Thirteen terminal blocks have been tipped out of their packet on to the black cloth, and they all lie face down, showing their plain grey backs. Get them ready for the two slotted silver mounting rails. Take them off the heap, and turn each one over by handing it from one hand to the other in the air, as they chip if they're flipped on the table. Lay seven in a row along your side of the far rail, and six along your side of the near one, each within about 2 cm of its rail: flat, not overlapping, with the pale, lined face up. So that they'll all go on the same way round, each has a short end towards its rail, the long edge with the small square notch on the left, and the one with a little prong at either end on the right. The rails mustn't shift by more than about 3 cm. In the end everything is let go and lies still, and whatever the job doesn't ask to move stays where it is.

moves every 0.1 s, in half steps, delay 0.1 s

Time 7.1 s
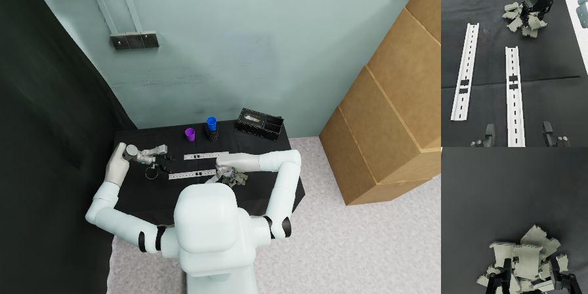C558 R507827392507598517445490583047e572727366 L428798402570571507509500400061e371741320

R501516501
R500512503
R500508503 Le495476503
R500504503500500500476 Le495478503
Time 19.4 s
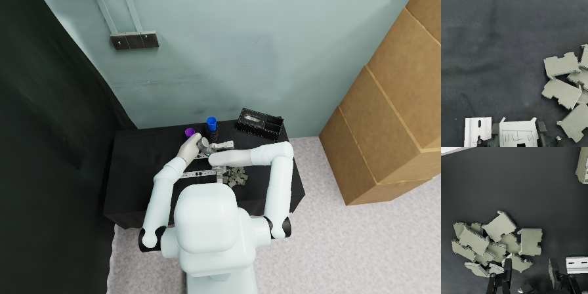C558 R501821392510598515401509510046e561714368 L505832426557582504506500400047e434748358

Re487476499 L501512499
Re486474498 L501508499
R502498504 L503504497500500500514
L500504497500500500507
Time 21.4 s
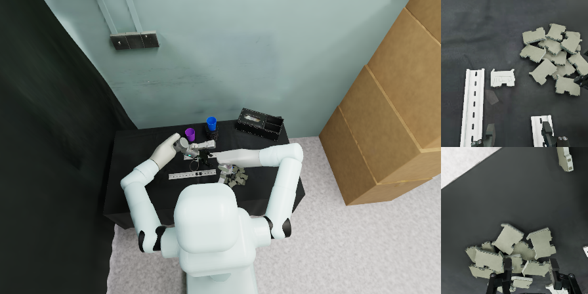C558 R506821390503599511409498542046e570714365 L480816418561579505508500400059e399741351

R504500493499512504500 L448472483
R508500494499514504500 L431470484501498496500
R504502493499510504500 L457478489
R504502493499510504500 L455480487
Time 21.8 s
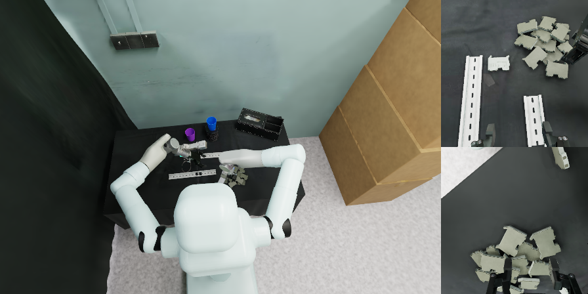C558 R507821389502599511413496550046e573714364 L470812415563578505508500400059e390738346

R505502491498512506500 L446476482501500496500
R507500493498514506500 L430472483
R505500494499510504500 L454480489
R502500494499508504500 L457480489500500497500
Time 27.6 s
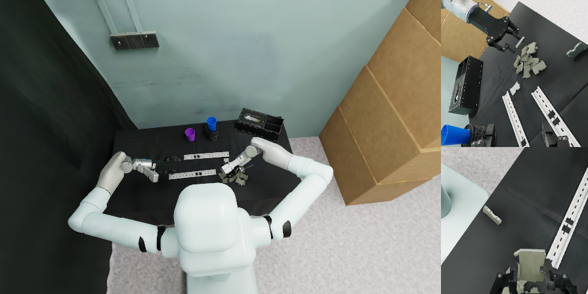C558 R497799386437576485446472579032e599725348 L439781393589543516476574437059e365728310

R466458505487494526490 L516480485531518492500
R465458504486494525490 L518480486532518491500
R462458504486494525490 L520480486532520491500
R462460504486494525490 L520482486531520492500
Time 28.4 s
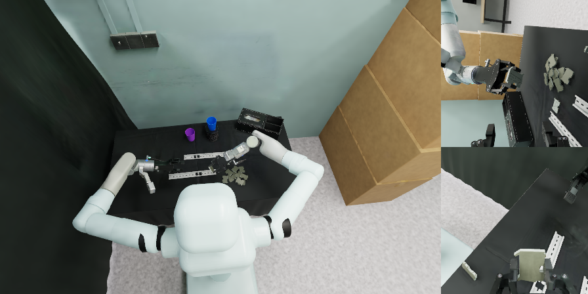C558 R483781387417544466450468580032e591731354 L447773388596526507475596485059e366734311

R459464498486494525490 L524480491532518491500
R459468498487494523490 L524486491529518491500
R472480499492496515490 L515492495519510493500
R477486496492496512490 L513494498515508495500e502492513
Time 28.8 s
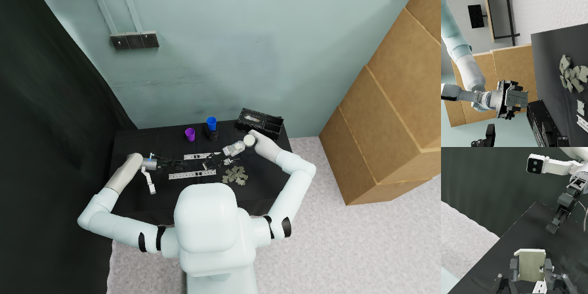C558 R475774386412526459452467581032e586735358 L451770386598520499480598509059e367737314

R476482497492496515490 L512496495517510496500e502488515
R474486496494496513490 L514496496515510498500
R480488496494496510490 L510496498514506496500
R487492497495498506490 L506498500508504497500
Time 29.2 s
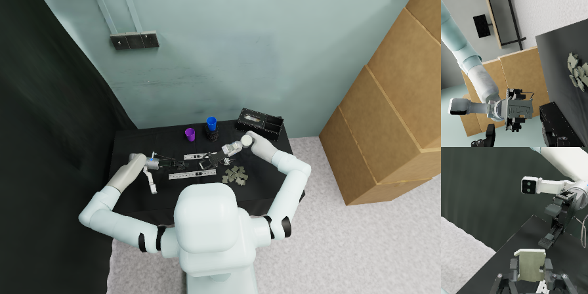C558 R471772386412516456453467582032e582738359 L453769385598517495484597521059e368736316

R487494497498498506490 L507500498507504498500
R486492495495498509490 L511502499508504499500e502488513
R484492494494496510490 L513500498510506498500e502486513
R484496494495496509490e481504510 L514498496510506498500
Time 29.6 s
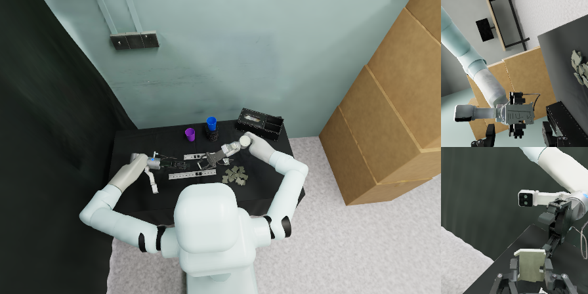C558 R469770385411510455454467582032e579740360 L455768384599516493487595527059e368736318

R486496495496498510490e484500510 L511500499508504499500
R493500496 L504502498
hold
hold
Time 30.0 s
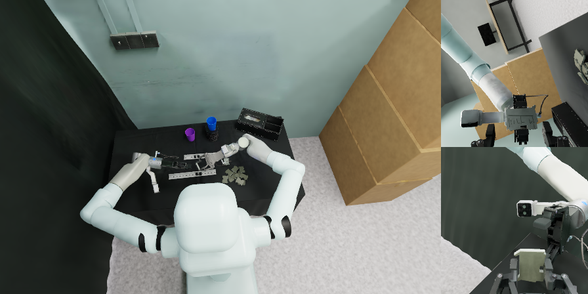C558 R467770384412504453455466583032e577741361 L457768384598515491488594532059e369736319

hold
L510504504499500501500
L519506506497502503500
L527506505497502503500
L526508507497500503500
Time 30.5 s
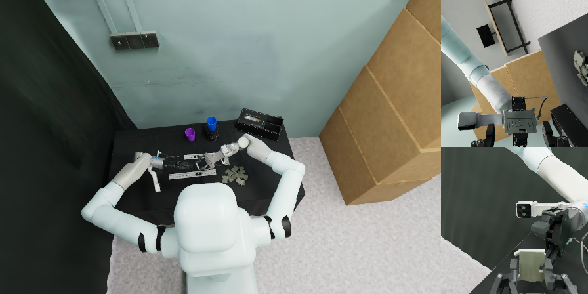C558 R467770384412504453455466582032e577741361 L459769385598517491487594531059e370736321

L523506504
L517504502e505490512
L514502499e502486510
L513504498
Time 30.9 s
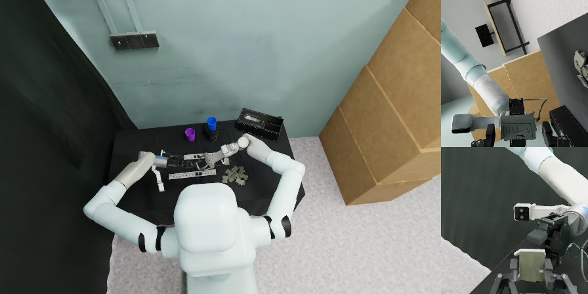C558 R467770384412504453455466582032e577741361 L463770386598517491486594530059e371736323

L515504498
L510502498
L510502498
L511504499
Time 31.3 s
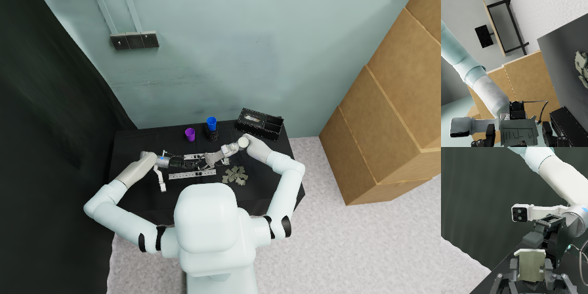C558 R467770384412504453455466582032e577741361 L465770385598518491486594530059e371735324

L510502498e502490507
L504502498e502486507
L501500499499500501478
L500500500499500501478
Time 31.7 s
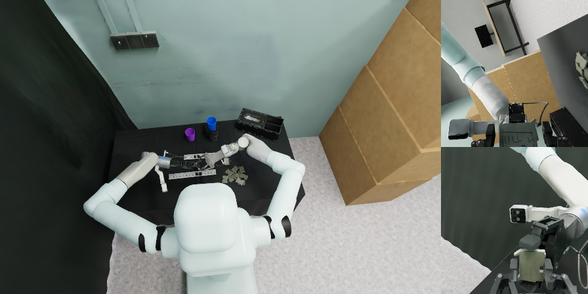C558 R467770384412504453455466582032e577741361 L467771385598518491486594530057e371734325

L500500500499500501484
L500500500500500500491
L500500500500500500491
L500500500500500500491
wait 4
R500500500501500499516
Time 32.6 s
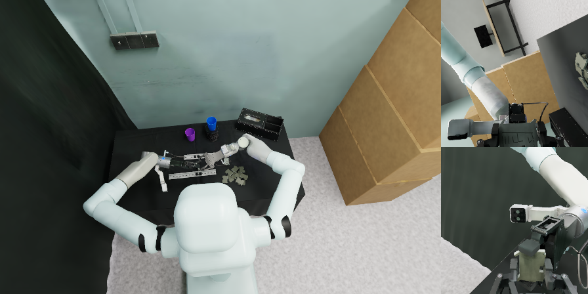C558 R467770384412504453455466582032e577741361 L467771385598518490486594529047e371733325

R500500500501500499516
R500500500499500499513
hold
hold
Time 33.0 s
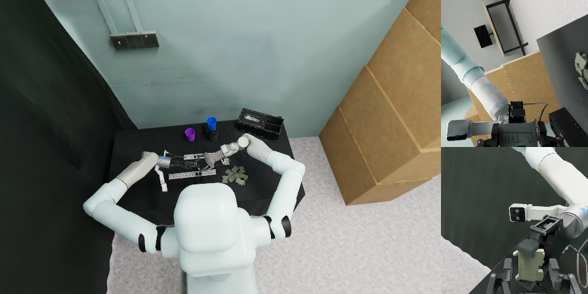C558 R467770385412505454455467583046e577741361 L467771385598518491485594529047e371733325

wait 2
R514504505508496494500 L493510502490494502490
R528510514515492486500 L485522505482488505490
R538514526522492482500 L491540516475482510490
R541520526523492480500 L505546528471480512490
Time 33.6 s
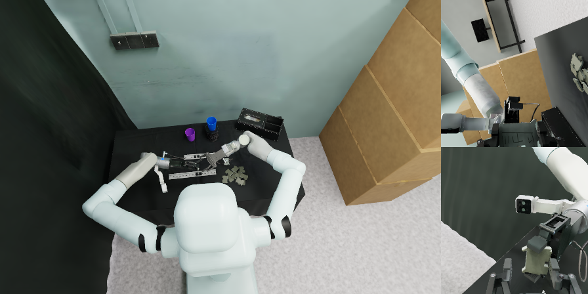C558 R470772385414513450449464578046e577739362 L465773387598519495482596520047e371733324

R540524524523492480500 L515546532468480512490
R540526524523492480500 L518546534470480513490
R540528524523490480500e491462510 L518544534470480513490
R538528523522490482500e488458511 L521542534471480512490
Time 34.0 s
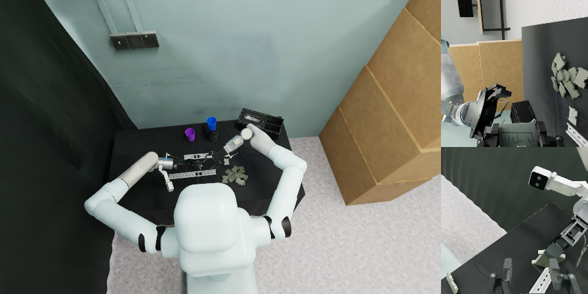C558 R479777390421533448439461569046e577734363 L468782393596527505473596494047e372734327

R538530523521492479500 L522542535471480512490
R538532523521492479500 L522544535470480513490e519484533
R535530520523490480500 L522542535471480515490e521486534
R535532520523490480500 L521542534471480515490
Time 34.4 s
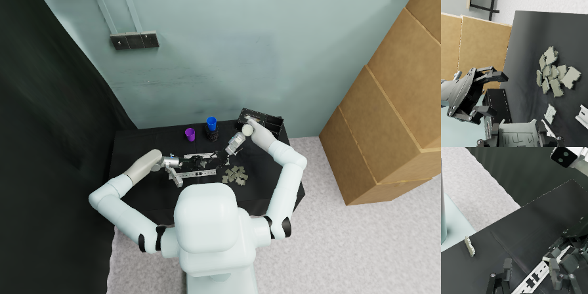C558 R487784393431552450429461558046e575727364 L473790401592536512469590469047e376732332

R535530520522490482500e488458505 L523540534471480512490
R535530520522490482500e485454505 L523542534470480513490
R538532520523490477500 L523542534470480513490
R535532520523490480500 L525540535471480512490
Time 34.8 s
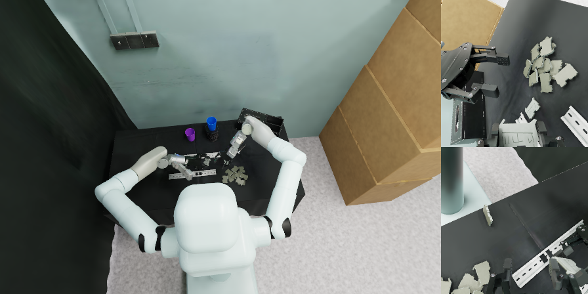C558 R494792397443568454419464547046e573721365 L477798408587547517468577445047e381732339

R534532519522490482500 L525542535471478512490
R535532518522490482500e490468499 L525542532470480513490
R534532516522490482500e489466501 L523540531470480513490
R536532516521490479500 L525538532471480512490
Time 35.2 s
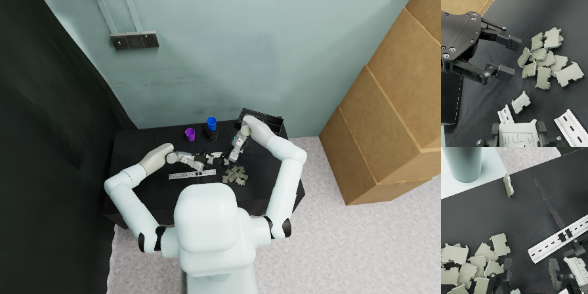C558 R502799401456582463412469536046e572717365 L482807415579558518473560425047e389733346

R532530515521490479500 L523536528471480512490
R528528514520490480500 L520534526471478512490
R523524513522490482500 L518530522471478512490
R522524511522490482500 L518528519471480512490
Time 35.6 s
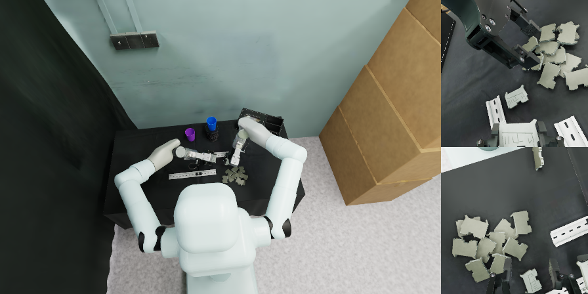C558 R509806404472592473406478525046e571713365 L486814420571568516482540410047e398734352

R519520509520490480500 L517526517469480510490
R516516509519490482500 L514522515472480510490
R507508504512492489500e506504500 L509514511482488508490
R506506502511494491500e508508499 L507512507483490507490
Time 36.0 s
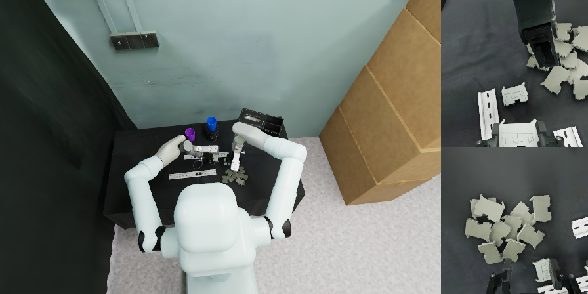C558 R513810406486598485402488516046e571710365 L489818423564576511493520402047e406736356

R506510505512494489500 L506514508481486507490
R506510502512494489500 L507514507481486507490
R501504501508496494500 L504508504489492504490
R504504501508496494500 L504508504492492503490
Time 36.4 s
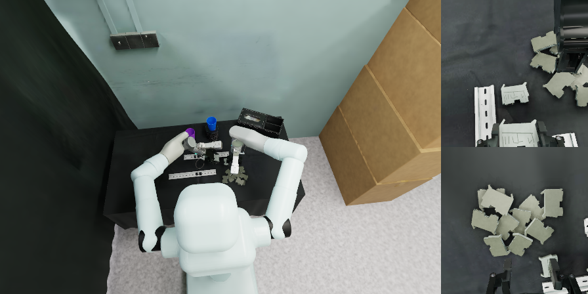C558 R515812407493599492401494512046e571711364 L490821424560580507500508400047e413736358

R507508507512494489500 L503514503488490505490
R507508504512494489500 L507512501485492505490
R500502500507496495500 L504508501492496503490
Re504506501
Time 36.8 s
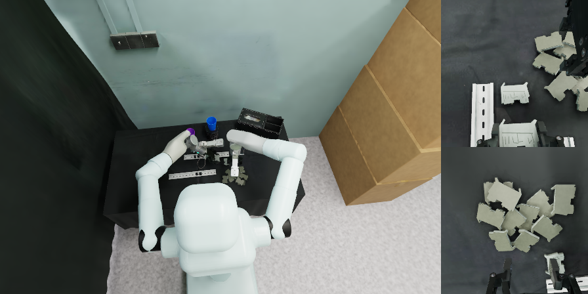C558 R516814408500600499400500508046e571710364 L491822425557582503505500400047e417737359

Re504508501
hold
hold
hold
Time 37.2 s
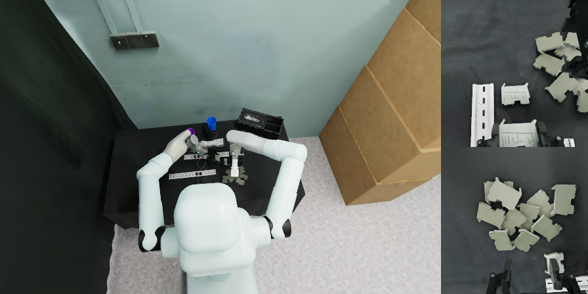C558 R516813408500600500400500508046e571711364 L491823425557582503506500400047e418738359

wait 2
L507514501
L513528501
L520538499
L518542500
L511538499
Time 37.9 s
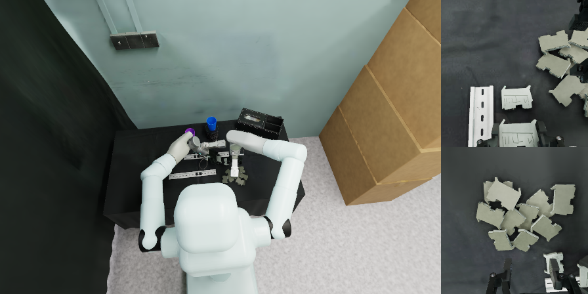C558 R516813408500600500400500508046e571711364 L493828425557582504506500400047e422741359

L504530496
L500520497
L500516497
L499510499
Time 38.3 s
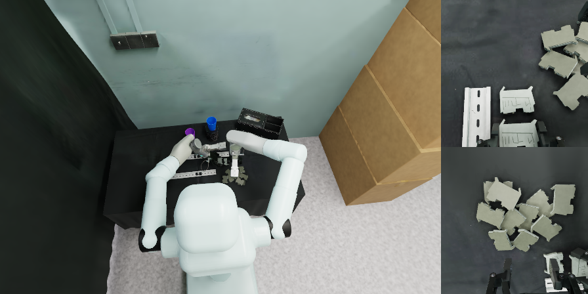C558 R516813408500600500400500508046e571711364 L494833425557582504506500400047e426744359

L499506499
L500502500500500500514
L501502499500500500507
hold
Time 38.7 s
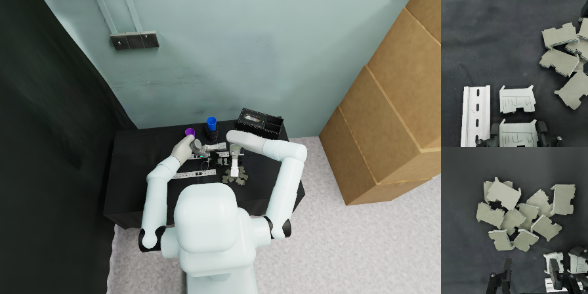C558 R516813408500600500400500508046e571711364 L494834425557582504506500400048e427745358

hold
hold
hold
R505504491501490499500 L496484499
R509506481505478497500 L491470498
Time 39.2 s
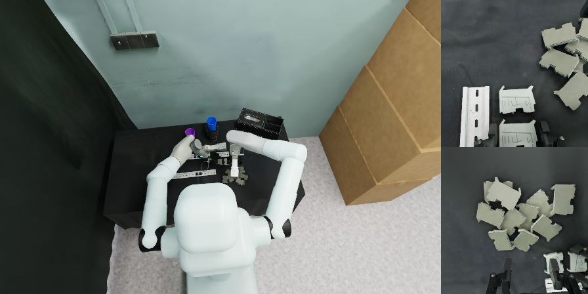C558 R516814408500600500400500507046e572711364 L494834425557582503506500400054e426745358

R510506474505472497500 L474450496501500496500
R511506472505470497500 L460440491501500493500
R513504477505472497500e526508491 L444444488501498496506
R510504477504476498500e526512491 L441448485501498496506
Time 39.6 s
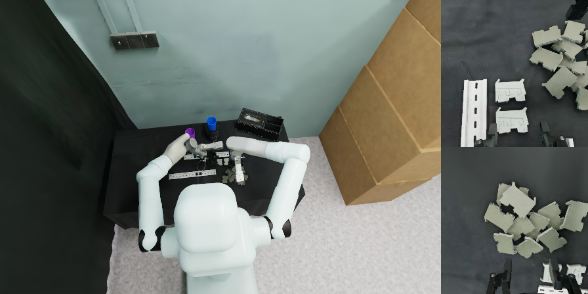C558 R518815403502600505401503487046e575710363 L489826423559581503506499400054e415740358

R504504480503482500500 L449458485501498496505e430486476
R504506480503480500500 L445462486e436490473
R506506481504478498500 L445462481500500494500
R507504483503480497500 L445468484501500496500
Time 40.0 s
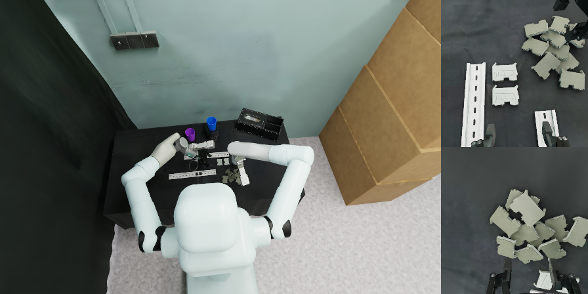C558 R520816400502600509404505472046e579711361 L478818419560580504507500400059e401736353

R507504483503480497500 L444468485502498494500
R509504481504478498500 L439466481
R509504481504480498500e522510490 L439470484
R509504481504480498500e522512490 L442470484501498496500
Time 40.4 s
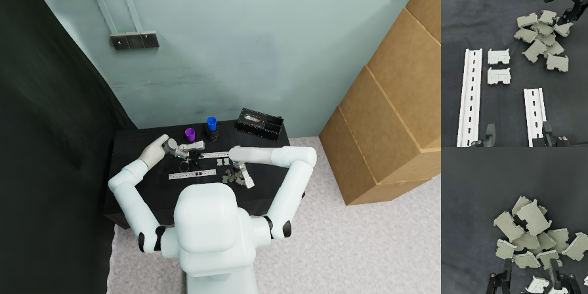C558 R521817397503599513410508458046e582711360 L466813415563578504507500400059e390733347

R506506478504478498500 L439472481
R506506478501480499500 L441474482501498496500
R507506480501480499500 L441474482
R509506481503480497500 L435474480501500496500
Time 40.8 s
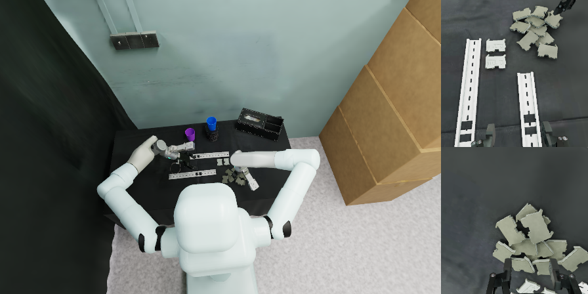C558 R522817394502599516416510447047e585713358 L456808412564576505508500400059e383730341

R507506480503482497500 L439476484
R507506480503480497500 L439476484501498496500
R509506478504478498500e522514487 L439476481
R509506478501480499500e523514486 L439478484500498497500
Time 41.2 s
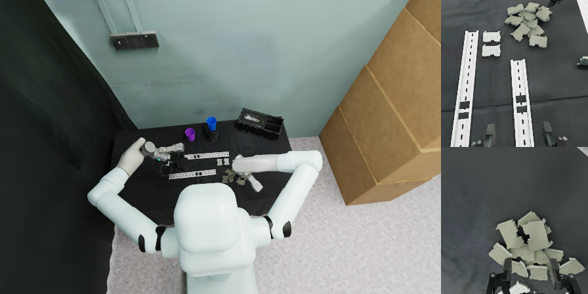C558 R524818391501598520426515434047e588714356 L443804407567574505508500400059e376728333

R503504484500490500500 L467486492
R504504490501490499500 L473488495501498499500
R504504490503486500500 L473488492501500496500
R505504486501486499500 L468488491
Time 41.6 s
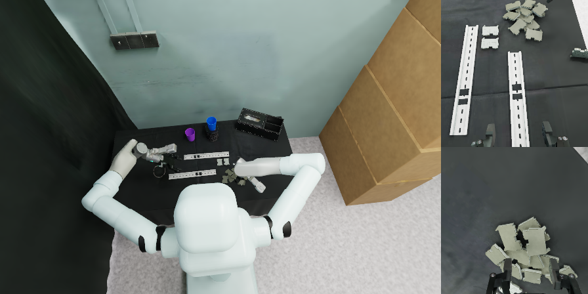C558 R525819388500597522433517427047e591715355 L436801404568573505508500400059e373727329

R506504487500490497500 L473490495
R504504490501492499500 L479490497
R505504491501490499500 L482490500501498499500
R505504488500490500500 L484492500
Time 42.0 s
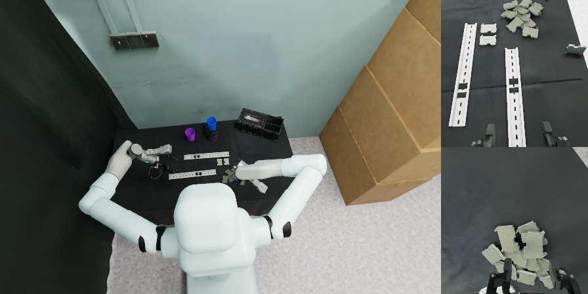C558 R525819387499597524439519423047e592716353 L431800403569572505509499400059e371726326

R505504488501490499500 L483492498501498496500
R505504488501490499500 L484492497
R504504490500490497500 L486496498
R505502494 L493496499
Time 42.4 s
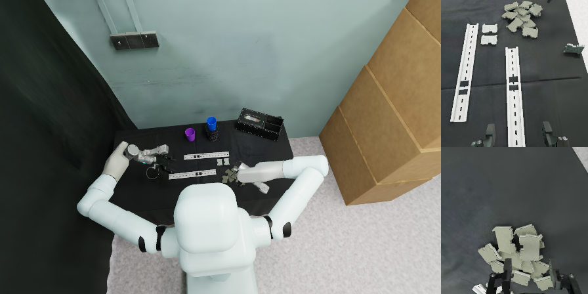C558 R526820385498597525445520419047e593716352 L429799402570571506509500400059e370726324

L496498502
hold
hold
hold
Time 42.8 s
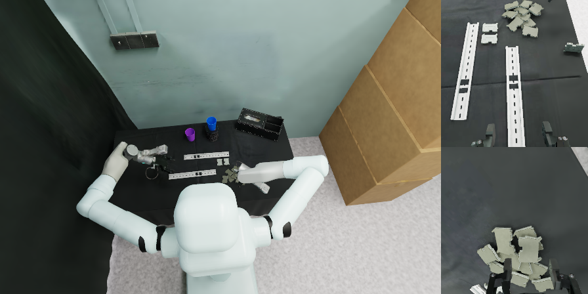C558 R526820385498597525447520418047e594716352 L428799402570571507510500400059e370726324

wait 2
R488492492499494507500
R478482486498488514500
R468482479498486517500
R462488477500488516500
R456494474500488516513
